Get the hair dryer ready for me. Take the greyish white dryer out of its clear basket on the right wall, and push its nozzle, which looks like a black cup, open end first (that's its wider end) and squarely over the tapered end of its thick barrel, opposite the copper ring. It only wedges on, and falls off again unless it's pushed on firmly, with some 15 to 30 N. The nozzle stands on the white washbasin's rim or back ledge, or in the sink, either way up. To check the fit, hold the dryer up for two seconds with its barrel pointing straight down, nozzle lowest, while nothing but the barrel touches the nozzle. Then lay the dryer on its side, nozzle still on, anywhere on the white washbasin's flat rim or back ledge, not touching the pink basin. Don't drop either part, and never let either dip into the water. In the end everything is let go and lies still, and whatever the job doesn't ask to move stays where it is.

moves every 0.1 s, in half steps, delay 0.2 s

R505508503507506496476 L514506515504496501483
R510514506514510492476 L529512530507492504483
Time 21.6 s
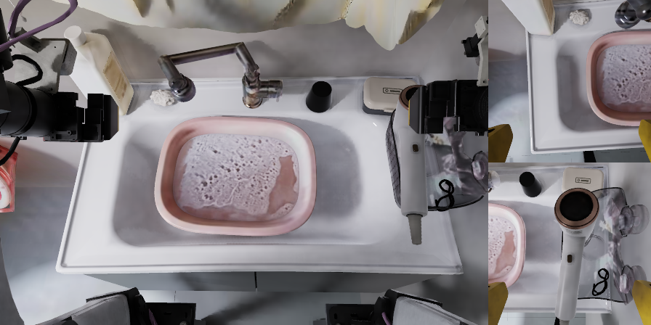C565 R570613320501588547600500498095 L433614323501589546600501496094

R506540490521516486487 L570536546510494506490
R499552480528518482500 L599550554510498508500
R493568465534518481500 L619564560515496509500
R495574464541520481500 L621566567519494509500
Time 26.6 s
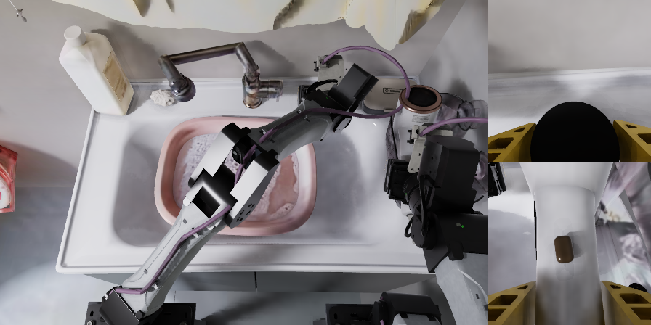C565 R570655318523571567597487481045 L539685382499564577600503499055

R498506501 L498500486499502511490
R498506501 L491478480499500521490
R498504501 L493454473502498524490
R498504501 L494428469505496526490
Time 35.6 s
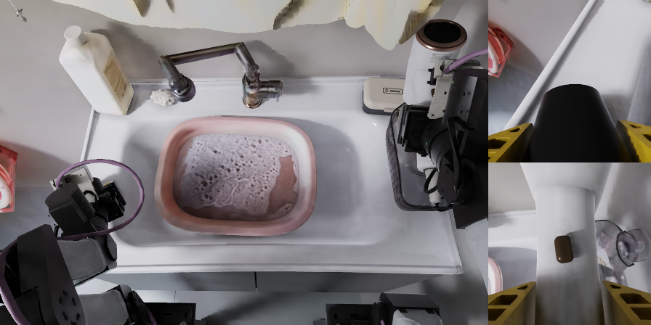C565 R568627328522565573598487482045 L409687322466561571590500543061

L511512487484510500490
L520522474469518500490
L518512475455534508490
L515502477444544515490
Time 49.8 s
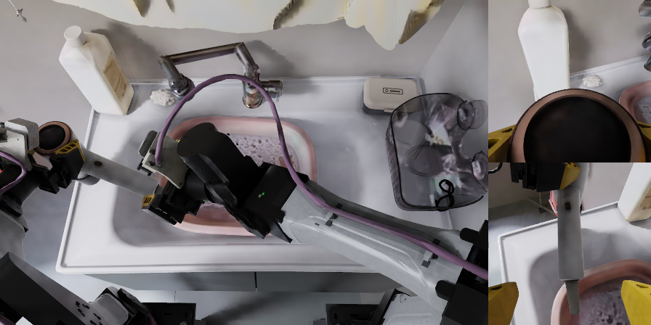C565 R457642310422554531537500593078 L409644334530530591595501468071

L500486500
L499482502
L495478505
L495480505
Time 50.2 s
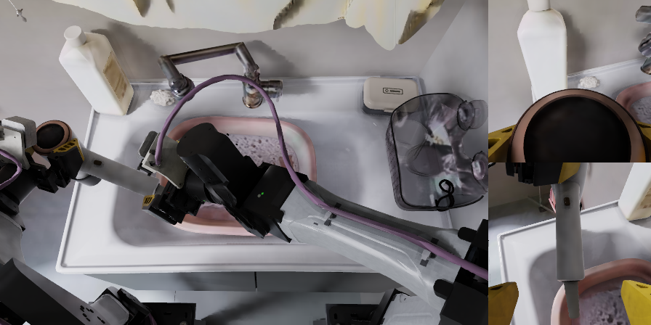C565 R457643310422554531537500593078 L410643333530532590595498469071

L497486503
L500494500
hold
hold
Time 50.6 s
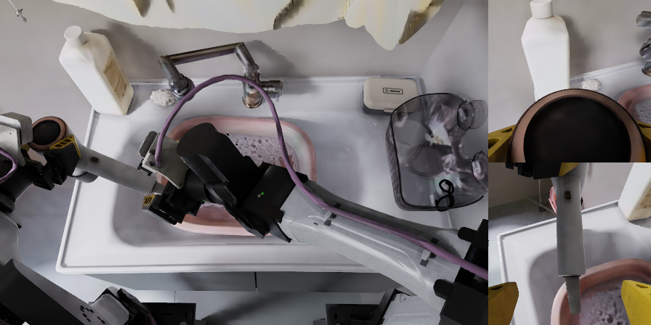C565 R457643310422554531537500593078 L409641334530531590595499469071

hold
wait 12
L497522495481494505490
L495546489460486513490
L494554487437486527490
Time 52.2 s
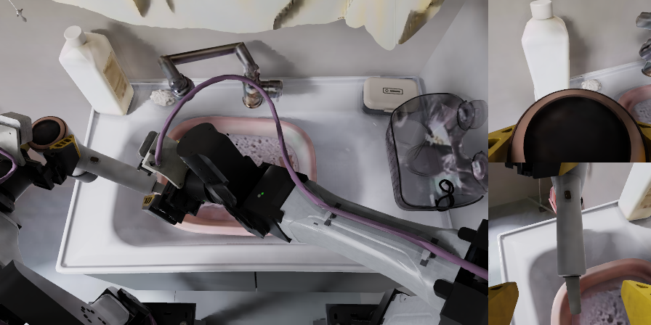C565 R457643310422554531537500593078 L409641334530531590595499469071

L496558485423488539490
L492566479413496546490
L488582470403500548490
L483608461392504545490
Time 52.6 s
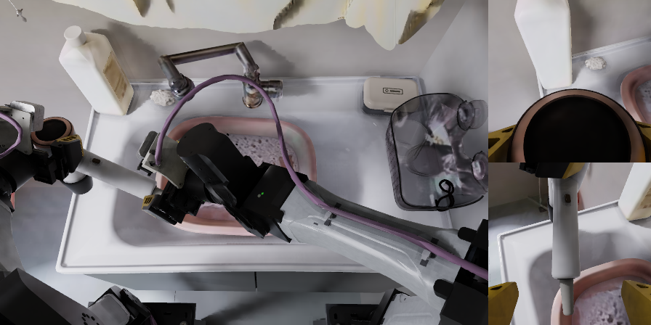C565 R457643310422554531537500593078 L410643335522554581596504472071

L481620451388506544490
L479624444387510549490
L477620438388514552490
L477614438393520555490
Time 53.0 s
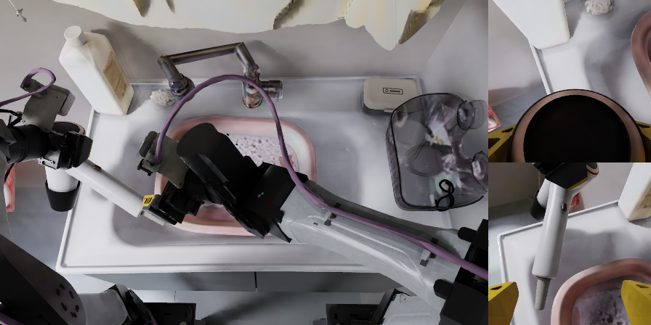C565 R457643310422554531537500593078 L410652336511586550593510464071

L477608438397526558490
L483600442408532557490
L488594445418536557490
L488576445434530546490
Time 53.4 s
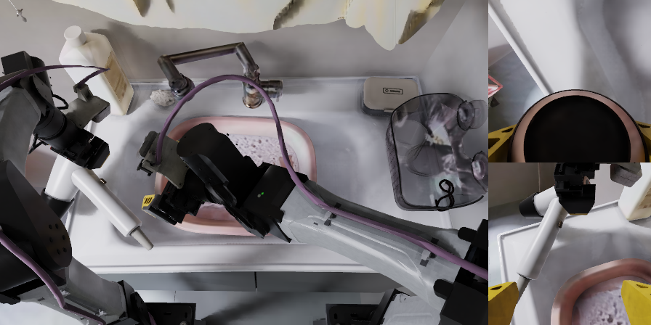C565 R457643310422554531537500593078 L411668336494599511586511449071

L484560446446524537490
L474534449458516530490
L468518449465512524490
L469510446466510521490
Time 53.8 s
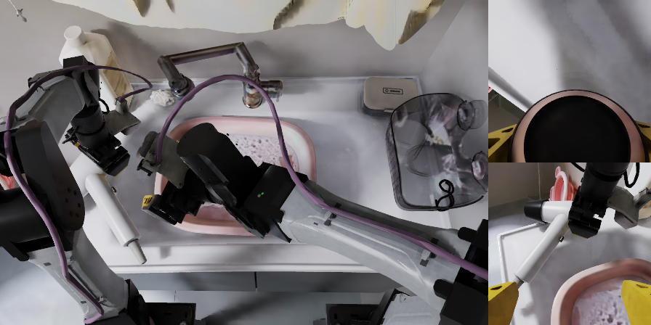C565 R457643310422554531537500593078 L415680337481598493577511437071

L471508444468510519490
L475508445468510519490
L475508445467510517490
L477508444467508517490
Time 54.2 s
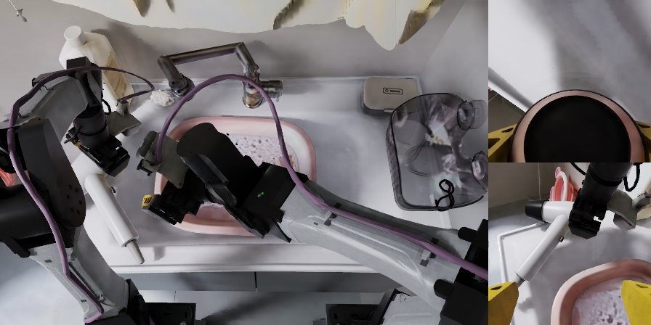C565 R457643311422554531537500593078 L414680337478597493576512436071

L480506447471506514490
L484500457476504512490
L489496466484502508490
L493498475489500505490
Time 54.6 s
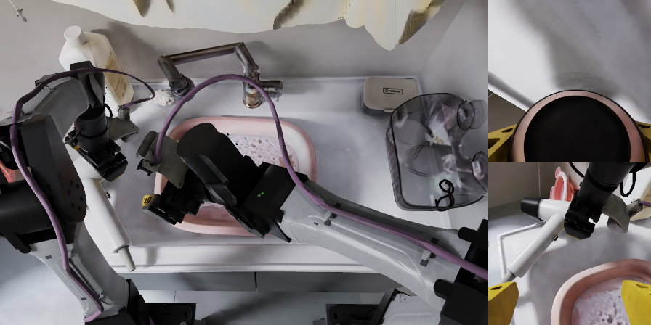C565 R457643311422554531537500593078 L412682334474595486573510433071

L495500483492500502490
L500502492
hold
hold
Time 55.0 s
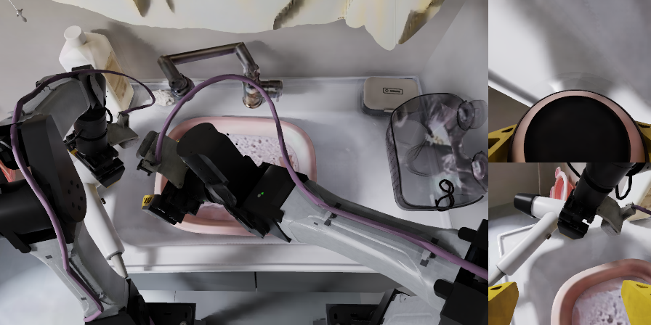C565 R457643311422554531537500593078 L410681331471594480572508432071

hold
L501512502
L499520504502498501490
L500530506
L499532511
L499532513505498503490
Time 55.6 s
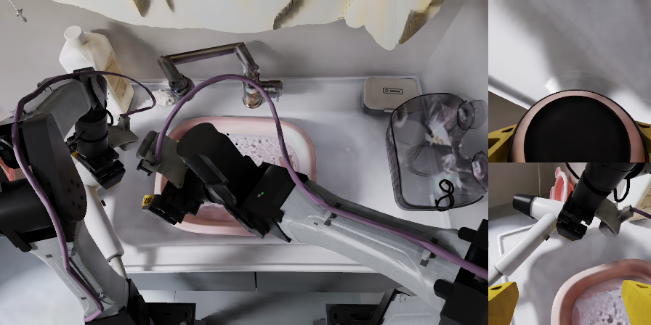C565 R457643311422554531537500593078 L411683329471593479572507431071

L499530511505496503490
L499520511505496503490
L499510511505496503490
L499510513506498500518
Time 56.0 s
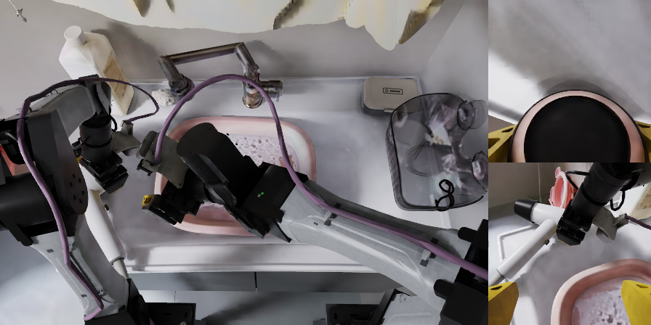C565 R457643311422554531537500593078 L411687329470593477572506431071

L499510513506498500518
L499510513506498500517
L504512514507496496500
L506512515507496496500
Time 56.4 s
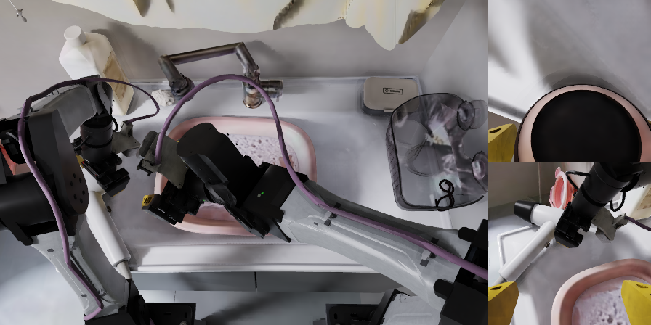C565 R457643311422554531537500593078 L410687328468592476572507431087

L508512514507498494500
L508510514507498494500
L508486506507498494500
L508464498507498494500
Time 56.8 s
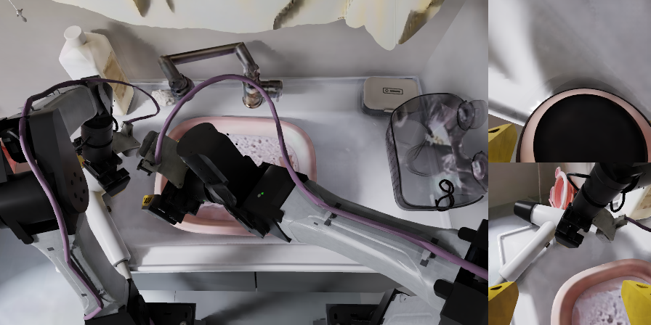C565 R457643311422554531537500593078 L410688329468592477572508431088

L506428498512498497500
L504394501518500499500
L499390504521500501500
L498402509521500501500
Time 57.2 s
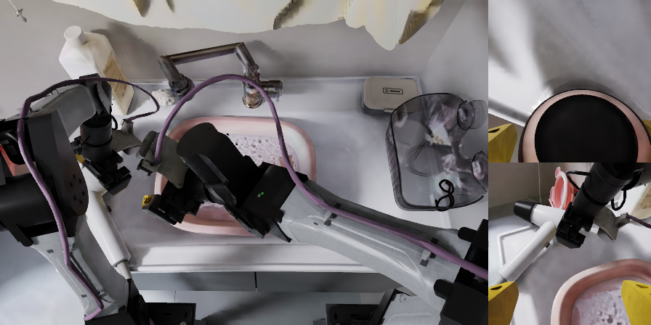C565 R457643311422554531537500593078 L411685329470593479573508432088

L497436505512500499500
L498462501
L498474499
L498474501
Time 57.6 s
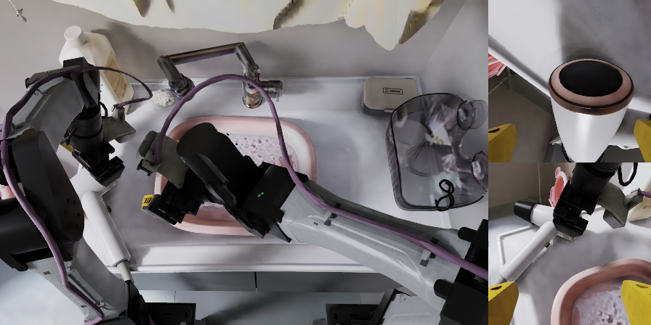C565 R457643311422554531537500593078 L411674331470594488573515433088

L497474503
L497474503
L497476505
L497482503
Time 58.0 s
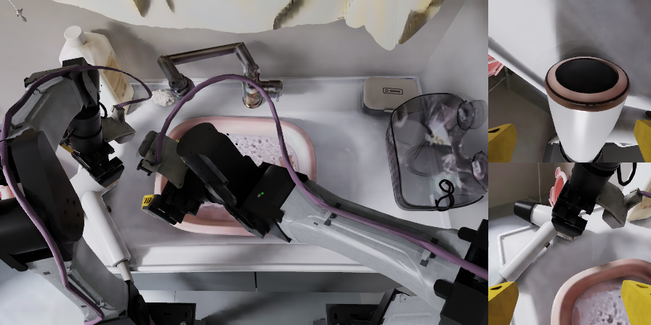C565 R457643311422554531537500593078 L411674330470595487573514433088

L499490502
hold
hold
hold
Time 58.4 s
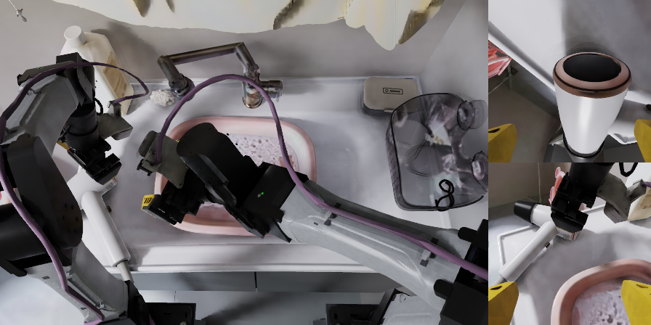C565 R457643311422554531537500593078 L411671331470595489573515433088

hold
hold
hold
hold
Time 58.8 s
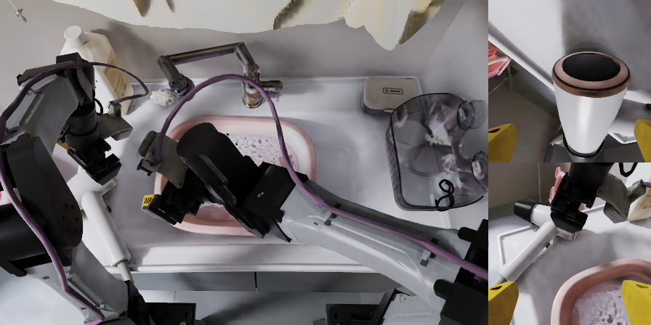C565 R457643311422554531537500593078 L411671331470595489573515433088

hold
hold
hold
hold
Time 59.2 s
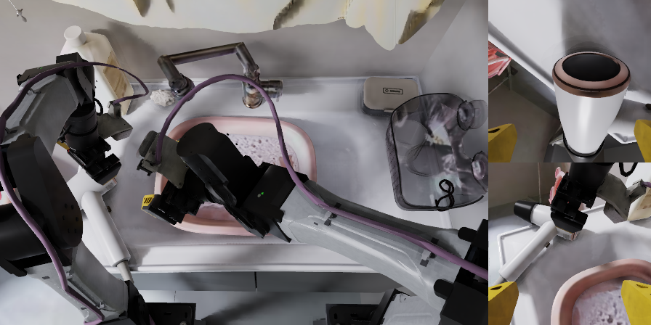C565 R457643311422554531537500593078 L411671331470595489573515433088

hold
hold
hold
hold
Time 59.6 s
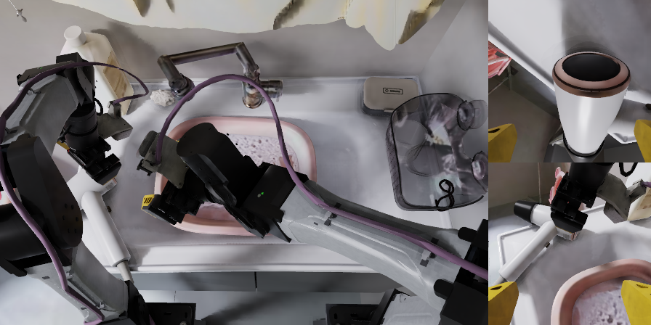C565 R457643311422554531537500593078 L411671331470595489573515433088

done
